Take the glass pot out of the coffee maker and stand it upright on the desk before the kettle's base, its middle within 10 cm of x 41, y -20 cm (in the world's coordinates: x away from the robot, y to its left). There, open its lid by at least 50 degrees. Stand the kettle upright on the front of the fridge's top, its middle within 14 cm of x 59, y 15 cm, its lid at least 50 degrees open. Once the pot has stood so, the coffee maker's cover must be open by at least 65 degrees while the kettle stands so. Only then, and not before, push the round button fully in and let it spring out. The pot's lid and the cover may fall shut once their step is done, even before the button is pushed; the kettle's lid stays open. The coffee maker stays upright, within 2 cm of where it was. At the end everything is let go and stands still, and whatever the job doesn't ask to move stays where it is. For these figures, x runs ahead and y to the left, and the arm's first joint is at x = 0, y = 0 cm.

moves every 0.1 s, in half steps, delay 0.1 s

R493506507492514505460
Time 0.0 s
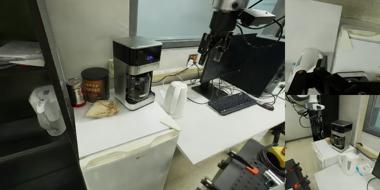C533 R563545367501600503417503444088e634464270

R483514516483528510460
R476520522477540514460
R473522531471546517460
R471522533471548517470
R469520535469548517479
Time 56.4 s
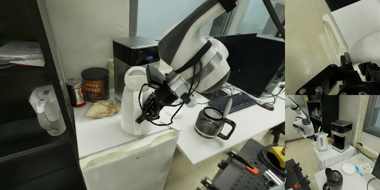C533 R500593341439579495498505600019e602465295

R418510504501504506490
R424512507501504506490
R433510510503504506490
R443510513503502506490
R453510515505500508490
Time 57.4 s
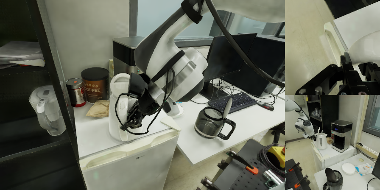C533 R488599339439579495499505600019e591470301

R477516512
R479516510
R479514510
R481512510
R481512510
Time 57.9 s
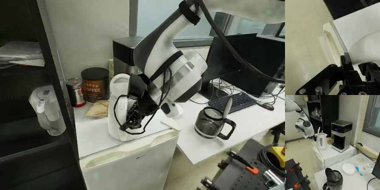C533 R487600339438578495498504600019e591470302

R483512510
R483512510
R485512507
R489510507
R494508505
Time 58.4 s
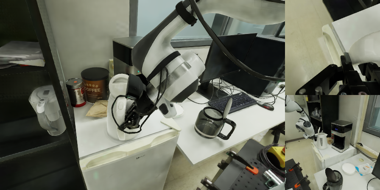C533 R485601340437578496498504600019e589471303

R500506502
R504504502
R506504499
R506504499
R506504499500500498514
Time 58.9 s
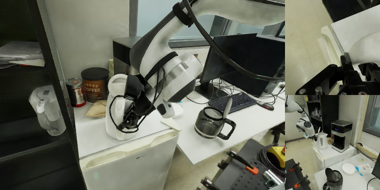C533 R484601340437577496498504600019e588472304

R506504499500500498514
R506504499500500498514
R504500498500500498507
R502494498
R500490496
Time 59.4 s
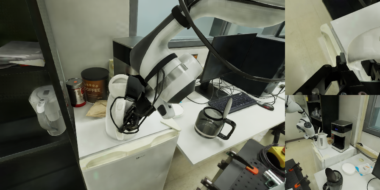C533 R485603341437578496499504600033e588472304

R500490496
R500490496
R500490496
R500492498
R502494498
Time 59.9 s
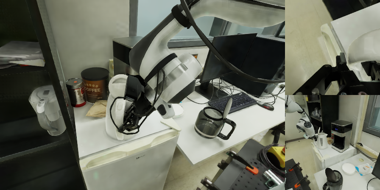C533 R485602341438578496498504600033e588472304

R532490499
R562486500
R590480499
R580480498
R593454503497496512500
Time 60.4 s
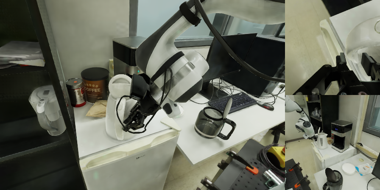C533 R491601341439579498500503600033e592469301

R603432508498492520500
R617408521501488528500
R623390530503486534500
R613384549506484538500
R602386563506482540500
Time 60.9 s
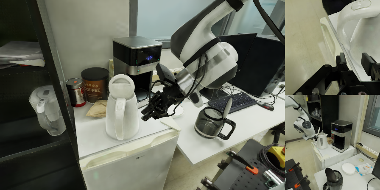C533 R508589347431572495497504600033e608463293

R579406571505484534467
R557426573505486530467
R539444573506488526470
R519464554506490518480
R512466563506490518490
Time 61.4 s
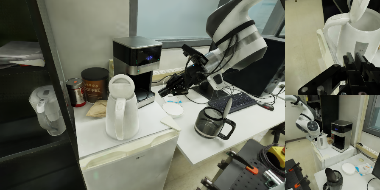C533 R522573360419558491490501600006e621462287

R511464573506490518500
R513462589506490520500
R512474579506492518500
R512476585506490518500
R512476587506490518500
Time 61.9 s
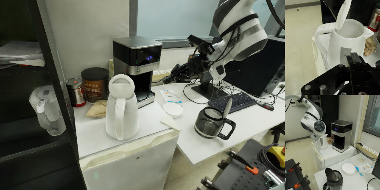C533 R526565371414550489487499599000e621462292

R515470597506490520500
R512478583506492518500
R514478585506490518500
R514476587506490518500
R517470597506490520500
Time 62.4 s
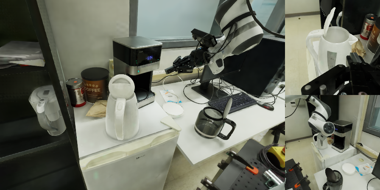C533 R529558384410542486483497599000e618463300

R514478585507492515500
R517480589508492517500
R515478591508490517500
R515472599508490519500
R514482583507492515500
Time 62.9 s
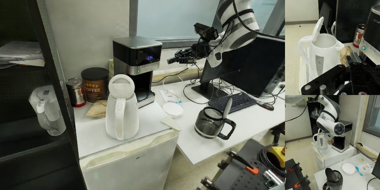C533 R532551397407533484481495598000e616466309

R504486588507492515500
R495486591507492515500
R491490577507492513500
R479492578505494512500
R473496575505496510500
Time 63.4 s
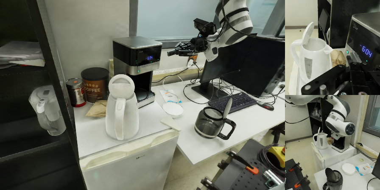C533 R532548409406529481478492597000e613469318

R469494571503498510500
R473496557501500508500
R473498551501500508500
R474498547501500508500
R476496544501500508500
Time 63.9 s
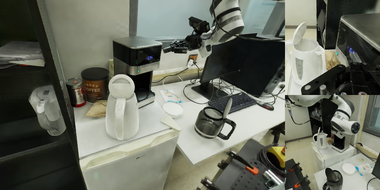C533 R528547416406529480477491597000e610473324

R478498540499500508500
R480498538499500508500
R481500536499500508500
R481500536501500508500
R481500534501500508500
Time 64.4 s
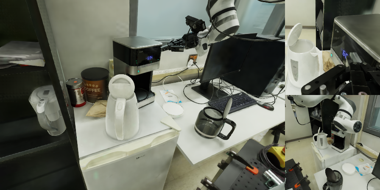C533 R525547419406529480476491597000e608474327

R485500532501500508500
R489502527499502508500
R490502523499502508500
R492502521499502508500
R494500519501500508500
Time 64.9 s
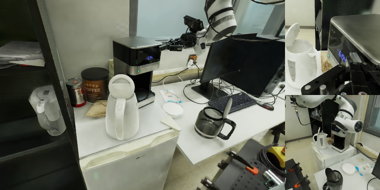C533 R524547421406529480476491597000e608476328

R494500519501500508500
R495502515501500506500
R499502512
R501500510
R501500508
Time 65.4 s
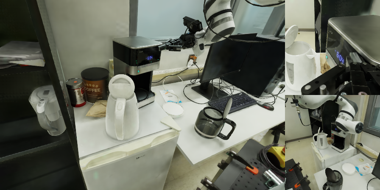C533 R523547422406526479476492597000e607477330

R499498508
R499498508
R499498508
R499496508504502502500
R499492508506502501500
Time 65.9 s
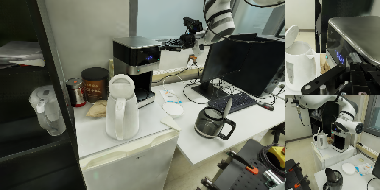C533 R523547422406526479476491597000e607477331

R499486510516498504500
R499482510527496505500
R497474510537492509500
R497470510545490510500
R497464510549488509500
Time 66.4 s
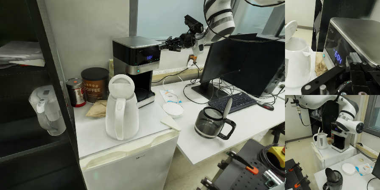C533 R523545423405525480474477594000e607477331

R497460508551488509500
R495456509553488509500
R495452507553488509500
R493442509545504506500
R491436509538518502500
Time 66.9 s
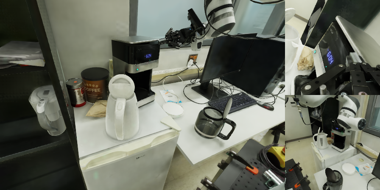C533 R522538426405525481470445578000e608476329

R485424515526536500500
R481418510514548499500
R461408508502550498500
R445402509490550497500
R427402519484548500500
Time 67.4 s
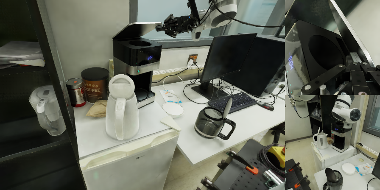C533 R517525436403524506489436576000e608472322

R416406530482546500500
R419424538482538502500
R424440545484532502500
R431456553486528501500
R452476545490522501500
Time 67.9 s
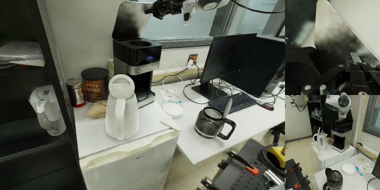C533 R501508442407525528510443582000e604471317

R448486549492518501500
R441490554492518499500
R437488556492518499500
R437492554494516499500
R441494552496514496500
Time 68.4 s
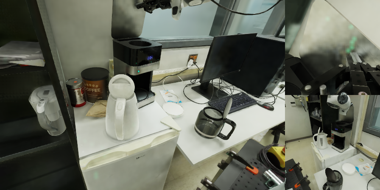C533 R492505451410524537520448583000e597475323

R450498549498510496500
R456498546500506496500
R483508508496502496500
R507520471491500495500
R526526437487498495500
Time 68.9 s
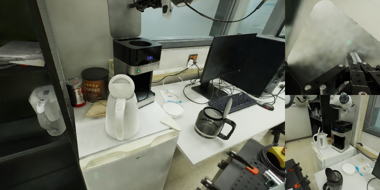C533 R484505458412525540523450583000e591482328

R530520433489498495500
R540522412488496497500
R546524397486496497500
R553532384484494498500
R548526397487492495500
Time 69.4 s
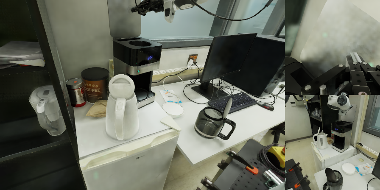C533 R487510451412527538524456587000e594478324

R552528393489492495500
R556530388490492497500
R559534380488490497500
R552528397490492497500
R554528394490492497500
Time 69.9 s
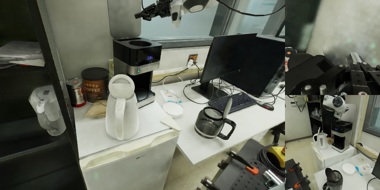C533 R493516438411531533521464591000e600471316

R554530390490492497500
R557536384488490499500
R551528401490492499500
R551536403490492499500
R549544401490492499500
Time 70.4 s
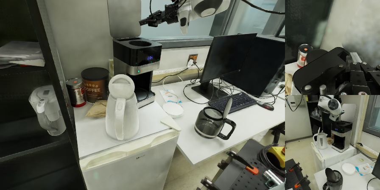C533 R498521426410533528518471594000e606467308

R548556395488492499500
R542546412490492499500
R538552416490492499500
R537560420488492499500
R534572418488492499500
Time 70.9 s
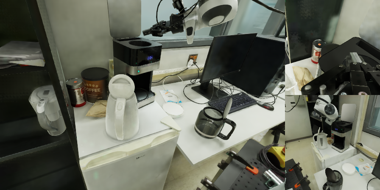C533 R503530415409535522515479597000e610465304

R532558433490492499500
R526564439492492499500
R521568446490494501500
R517582448490494501500
R514570458492494501500
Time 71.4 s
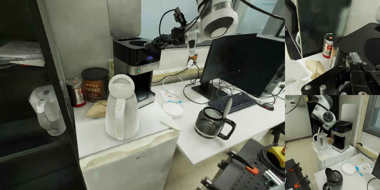C533 R505543407408536516512487598000e610465304

R511576465492492499500
R509580467492492499500
R507586469490492499500
R507574471492494501500
R507566473494494501500
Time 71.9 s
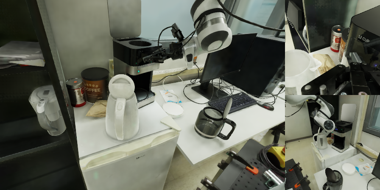C533 R505559403408537511509494599000e607467309

R508556475494496501500
R508548475496496500500
R508540477496496500500
R508534477
R510528479498496500500
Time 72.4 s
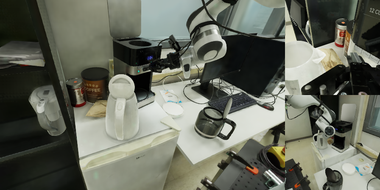C533 R504568401408537508508499600000e604469314

R510522479
R510520481498496500500
R508520481
R508520481
R508516481
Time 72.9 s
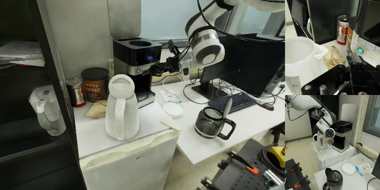C533 R504572401408537507508500600000e602470316

R508510483
R508504483
R508500483
R509500485
R509500485
R509500485
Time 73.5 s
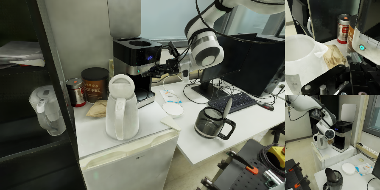C533 R504573400407537507507500600000e602471316

R509500485
R509498489
R507496491
R506492495
R504492496
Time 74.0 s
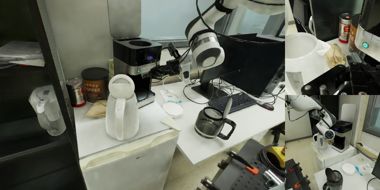C533 R505574399407537506507500600000e602471316

R502494496
hold
hold
hold
R498504500
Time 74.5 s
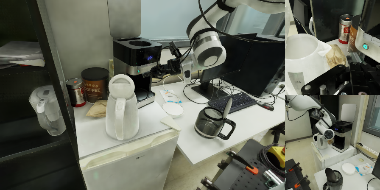C533 R505573398407537506506500600000e603470315

R498504500
hold
R498504500
hold
hold
R498504502
R500504502
R500504502
R500504502
R498502502
R498502502
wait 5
R491500513
R484500522
R478500526
R478502526
R480504524
R482504522
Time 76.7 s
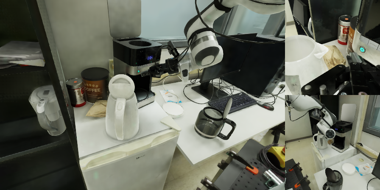C533 R503573401407537506506500600000e601471317

R484504522
R488502517
R489502515
R489502515
R491502513
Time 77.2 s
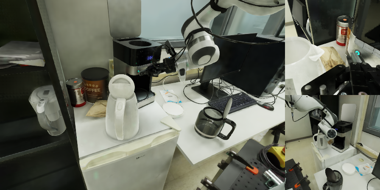C533 R501573403407537506506500600000e600472319

R493502511
R493500511
R493500511
R493500511
R493500511
R493500511
R493500511
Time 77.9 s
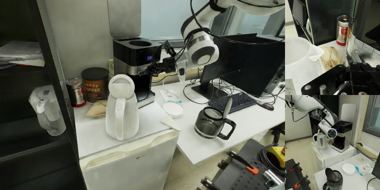C533 R501573403407537505506500600000e600473319

R509500491
R526500473
R551492463500500500540
R572480453500500500540
R600452454500500500540
R618426457502500502540
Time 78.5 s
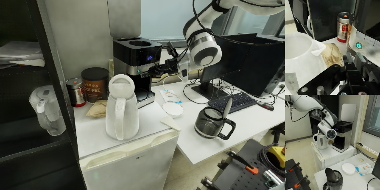C533 R506574402408539505506500600021e603471316

R629408460500500504540
R633402459499500506540
R598426456499498506540
R560454456499498506539
R528480457498498504530
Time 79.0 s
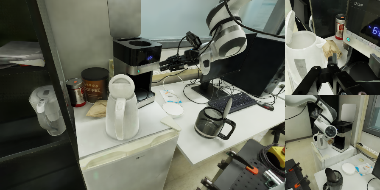C533 R525561401408539507507499600067e613465307

R510494461498496502521
R507498467498496502512
R505494469
R506492475
R506490483
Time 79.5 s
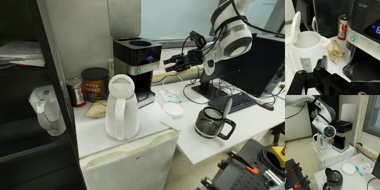C533 R526561397408538505506501600088e615464304

R507492491
R506494499
R504498502
R500502504
R498504504
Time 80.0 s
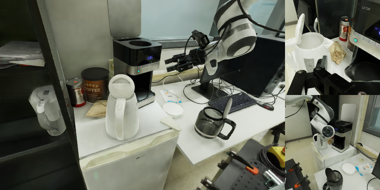C533 R527559396408538505506500600088e616464302

R496504502
R498504502
R498504504
R498504504
R498504504
R498504504
R498504504
R498504504
R498502504
R498500504
R498498504
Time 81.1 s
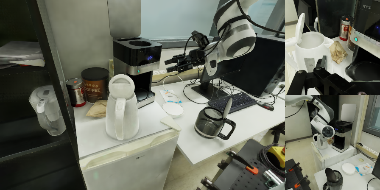C533 R527560396408538505506501600088e616464302

R498498504
R498498504
R498498504
hold
hold
hold
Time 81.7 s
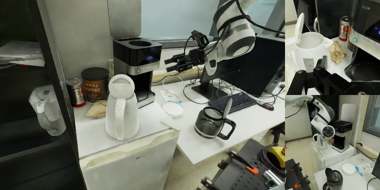C533 R527560396408538505506500600088e616464302

hold
hold
hold
hold
hold
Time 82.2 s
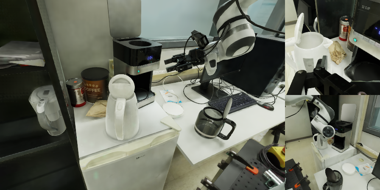C533 R527560396408538505506500600088e616464303

hold
hold
hold
hold
hold
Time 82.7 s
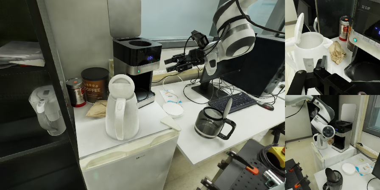C533 R527560396408538505506500600088e616464303

done
